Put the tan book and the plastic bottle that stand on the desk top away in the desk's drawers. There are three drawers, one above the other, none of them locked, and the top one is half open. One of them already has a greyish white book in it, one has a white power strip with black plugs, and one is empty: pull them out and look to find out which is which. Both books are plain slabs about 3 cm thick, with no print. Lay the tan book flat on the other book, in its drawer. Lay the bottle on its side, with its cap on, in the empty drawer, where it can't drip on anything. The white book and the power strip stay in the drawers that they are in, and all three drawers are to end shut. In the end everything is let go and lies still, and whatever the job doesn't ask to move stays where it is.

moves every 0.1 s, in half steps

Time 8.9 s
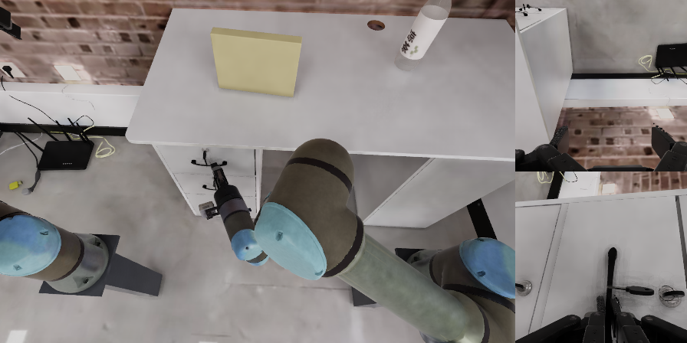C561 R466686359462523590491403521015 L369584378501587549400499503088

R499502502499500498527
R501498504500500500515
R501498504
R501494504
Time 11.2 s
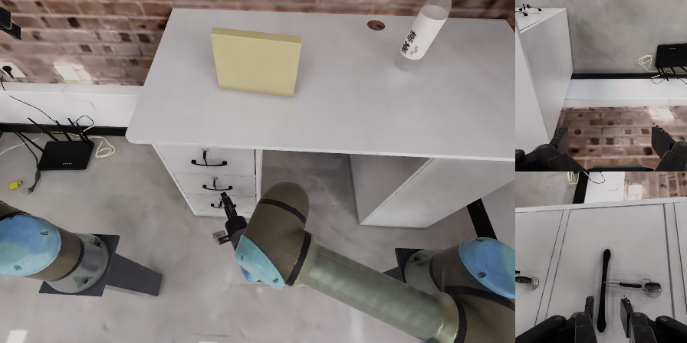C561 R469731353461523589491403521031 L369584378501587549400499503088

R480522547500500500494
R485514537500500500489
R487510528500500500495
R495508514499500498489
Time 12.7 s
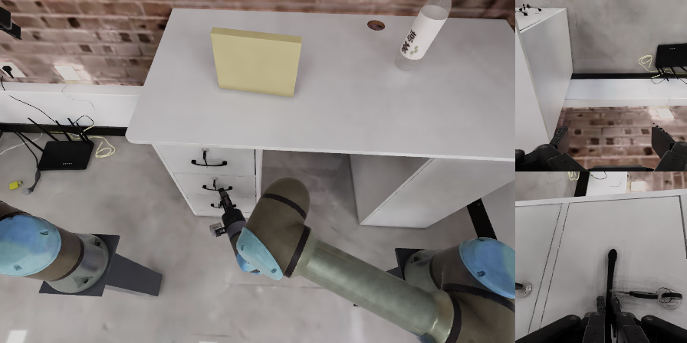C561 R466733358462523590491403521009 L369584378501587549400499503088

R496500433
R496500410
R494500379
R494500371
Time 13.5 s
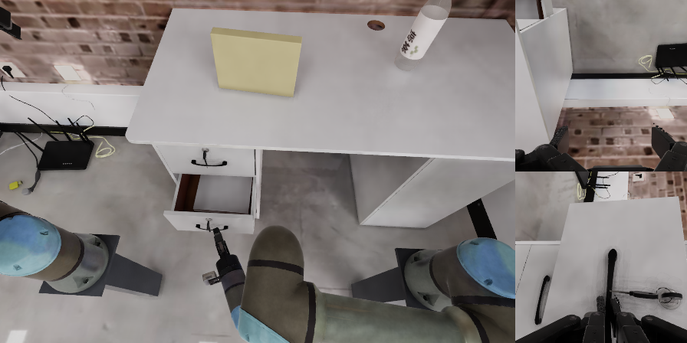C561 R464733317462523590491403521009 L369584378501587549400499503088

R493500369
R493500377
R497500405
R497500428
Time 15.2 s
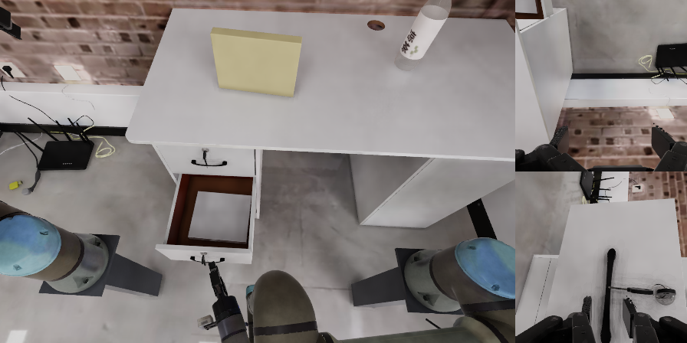C561 R464732288463523590491403521036 L369584378501587549400499503088

R527466432493500498500
R532450433491502498500
R530440450489502499500
R532406473485506498500
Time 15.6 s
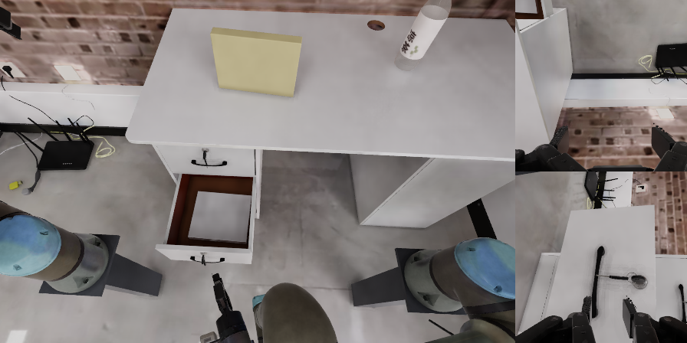C561 R469723278464529589489404527036 L369584378501587549400499503088

R535382484479506498500
R534360501475510499500
R534360509475510499500
R532356518475510499500
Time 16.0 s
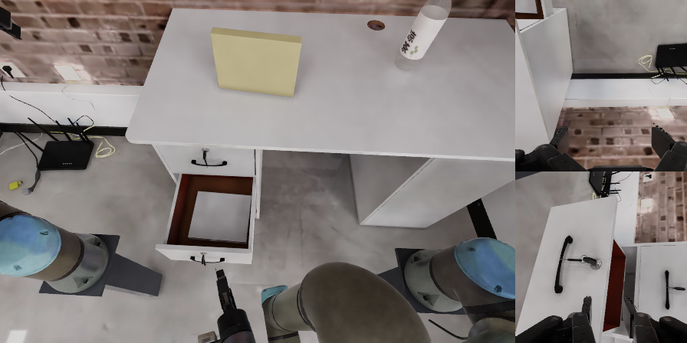C561 R475699277469543585489410542036 L369584378501587549400499503088

R534356518477510498500
R532356518477510498506
R532356518475510499506
R532356518475510499507
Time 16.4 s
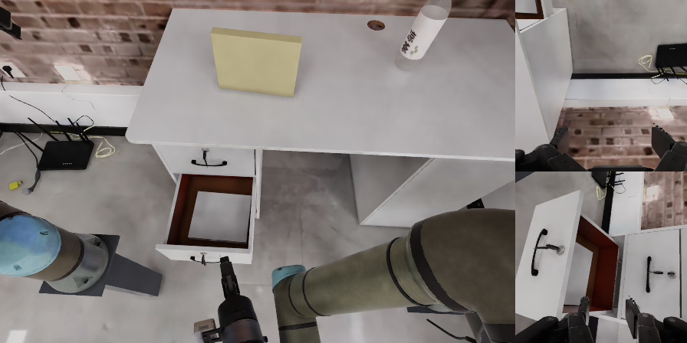C561 R481676280474554580490416554042 L369584378501587549400499503088

R534356520474510497500
R534356520474510497500
R533356522475510499500
R530356527475512499500
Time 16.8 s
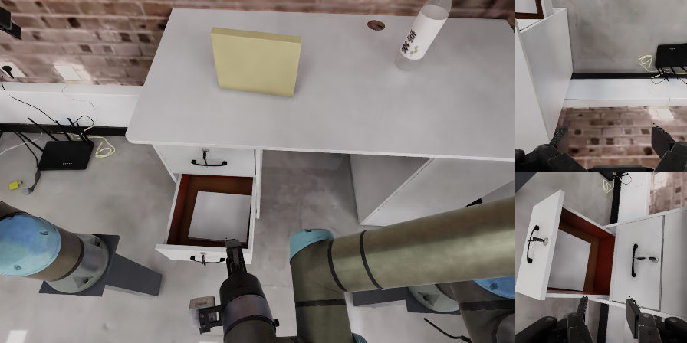C561 R487647284481569570493428569043 L369584378501587549400499503088

R530358533475512499500
R529358544472512497500
R528362548473510499500
R525366560472510497506
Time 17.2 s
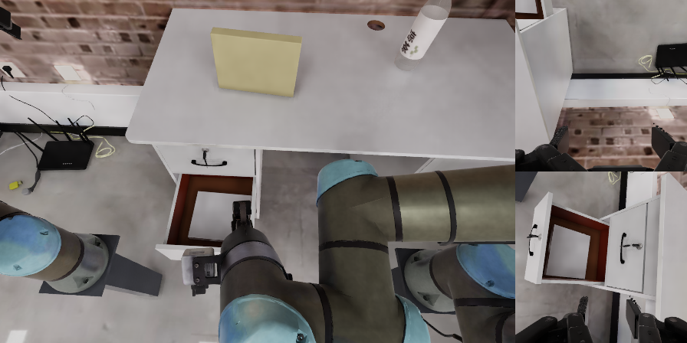C561 R492625290486579560496439579043 L369584378501587549400499503088

R523370568472512497506
R521378583472512497509
R519386592472512497500
R514400606472510497509
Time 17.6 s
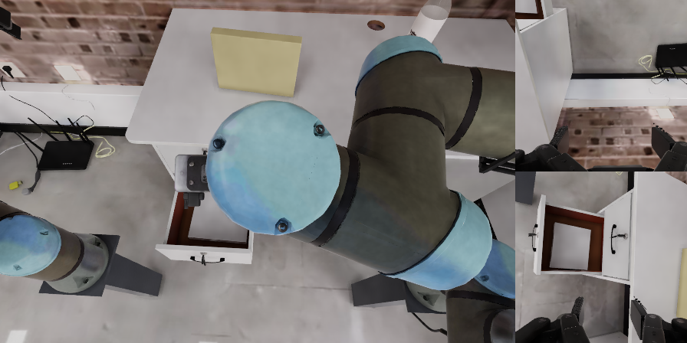C561 R496600306491589544502456590053 L369584378501587549400499503088

R509410616472510497506
R504432629474510497510
R500444637475510499505
R496464644477510498509
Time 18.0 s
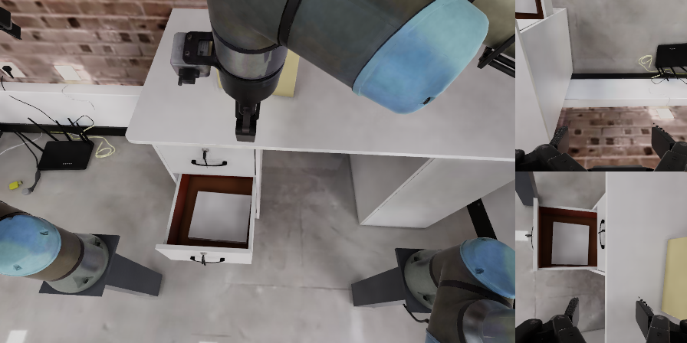C561 R497587329495595529507471595063 L369584378501587549400499503088

R492472645479508498500
R493484647481508497509
R495486649481506497500
R499494649481508497508
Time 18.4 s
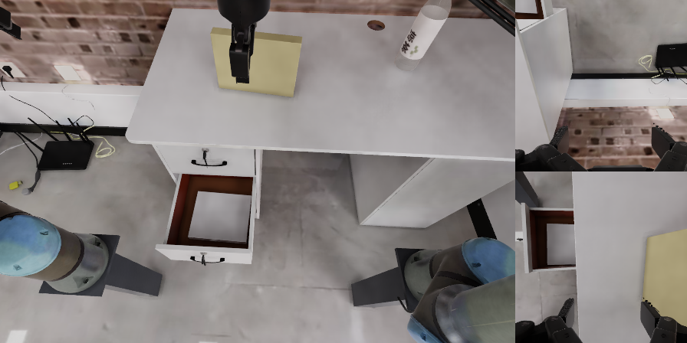C561 R496584352497598519511482598072 L369584378501587549400499503088

R499498649481506497500
R505508648481508497508
R509516647481506499500
R517528630483506498500
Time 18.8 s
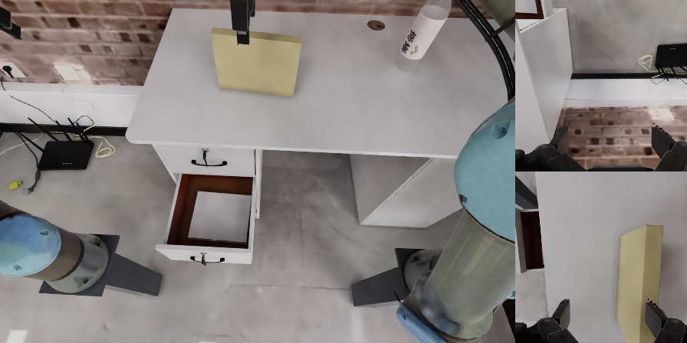C561 R496584379499600507515493599080 L369584378501587549400499503088

R522536612487506499500
R523534575491504498500
R520530551494502500500
R510516522
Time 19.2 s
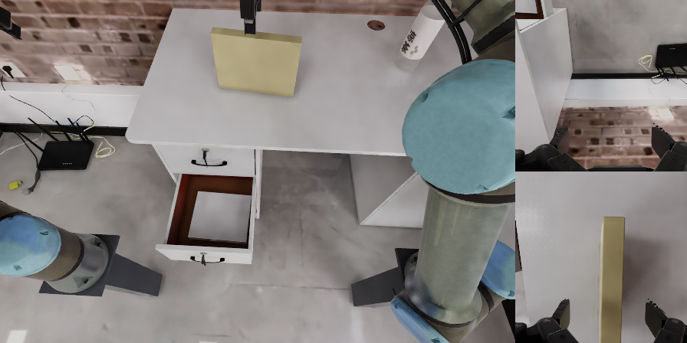C561 R499590395500600500517500599080 L369584378501587549400499503088

R505508511
hold
hold
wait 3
R502520501
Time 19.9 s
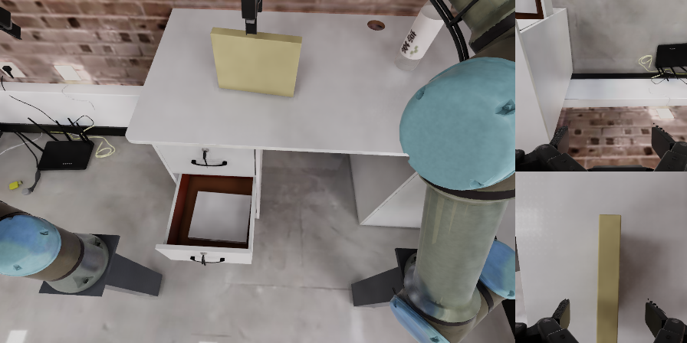C561 R500591396500600499517501599080 L369584378501587549400499503088

R503538503500502500500
R505560503500504500491
R505566503502504499491
R504560501502502499481
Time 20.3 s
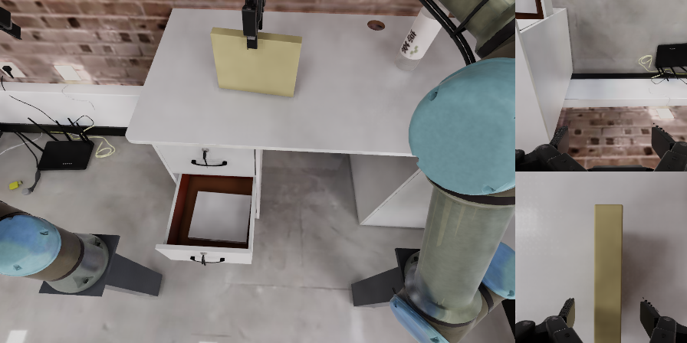C561 R500601396500600499518501598071 L369584378501587549400499503088

R502544501500500500489
R500518500500500500460
R500506500500500500460
R502500499500500500460
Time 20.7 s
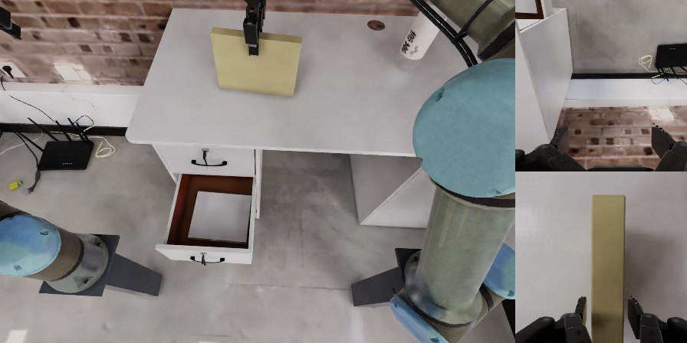C561 R501606397500600500519500598039 L369584378501587549400499503088

R501500498500500500460
R499500498500500500468
R499500498500500500471
R500500500500500500471
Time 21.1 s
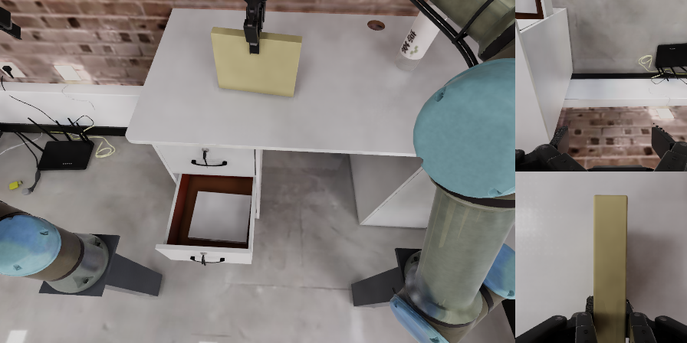C561 R501606397500600500519500598029 L369584378501587549400499503088

R502500499500500500471
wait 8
R500484500
R500468500
R492438488
R487424475502498499490
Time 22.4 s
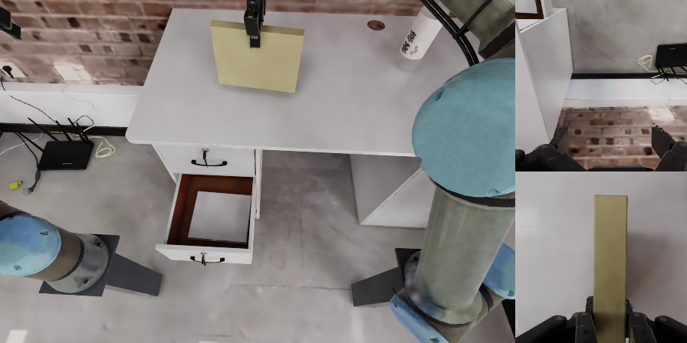C561 R501599395500600499519501598029 L369584378501587549400499503088

R470420438506496500490
R461428411508496500490
R450446377510496499490
R447456367510494499490
